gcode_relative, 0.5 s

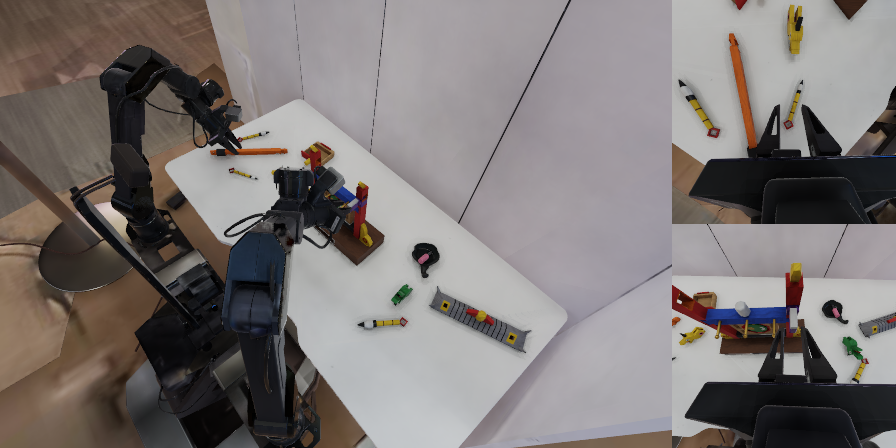R 378 -90 225, 85 2 -53, 3 -100 1, 24. L 340 385 94, 31 -49 -82, -71 -69 14, 31. Camera 30 -471 900, 37 43 -82, 76 -65 0

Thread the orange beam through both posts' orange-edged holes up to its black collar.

T1 G91 G1 X0.0 Y0.0 Z0.0 A0.0 B0.0 C0.0 S24.6
T2 G91 G1 X7.1 Y48.4 Z-23.1 A6.7 B-0.3 C4.8 S32.2
